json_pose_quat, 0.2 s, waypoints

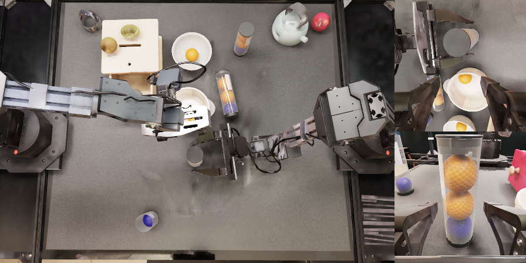R -64 15 50, -13 99 -10, 99 13 0, 63. L -11 28 151, 4 -26 -96, -9 96 -27, 61. Camera -155 9 943, 18 0 -98, 0 -100 0
{"right": {"position": [-0.064, 0.015, 0.050], "rotation": [0.503, -0.488, -0.561, -0.441], "gripper": 0.063}, "left": {"position": [-0.011, 0.028, 0.151], "rotation": [0.016, -0.050, 0.990, -0.133], "gripper": 0.061}}

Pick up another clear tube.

{"right": {"position": [-0.066, 0.015, 0.050], "rotation": [0.505, -0.489, -0.559, -0.440], "gripper": 0.021}, "left": {"position": [-0.018, 0.024, 0.162], "rotation": [0.015, -0.051, 0.989, -0.135]}}
